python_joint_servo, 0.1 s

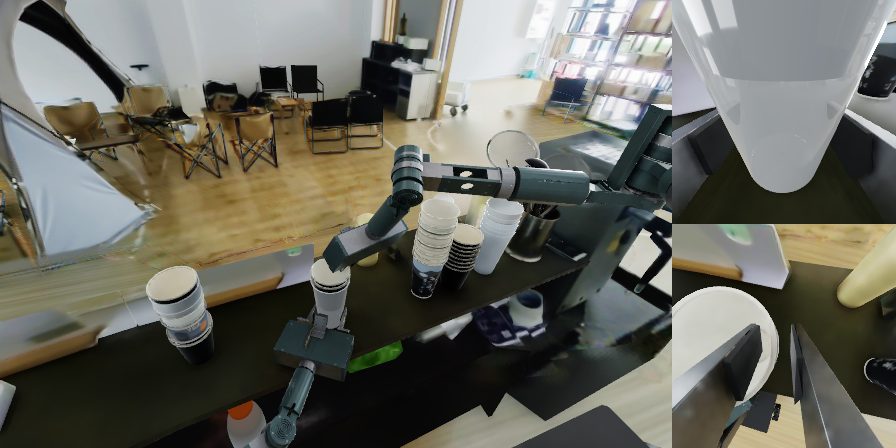R joints 1 57 1 -96 68 71 52, 597 -223 169, 49 14 -86, 26 -97 -1, 22. L joints -103 -110 155 -51 105 32 -114, 585 -181 35, 81 -58 -7, -58 -81 0, 62. Torso joints 275. Base. Head -20 35. Camera 99 -19 654, 77 -28 -58, -33 -94 1
right.servo_j([0.010, 0.991, 0.015, -1.679, 1.179, 1.238, 0.903])
right.gripper.move(0.022)
left.servo_j([-1.802, -1.921, 2.702, -0.882, 1.825, 0.551, -1.985])
left.gripper.move(0.062)
torso.move(0.275)
base.move(0.000, 0.000, 0.000)
head.move(-0.352, 0.617)

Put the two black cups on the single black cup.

right.servo_j([0.012, 0.992, 0.016, -1.682, 1.176, 1.238, 0.908])
right.gripper.move(0.002)
left.gripper.move(0.059)
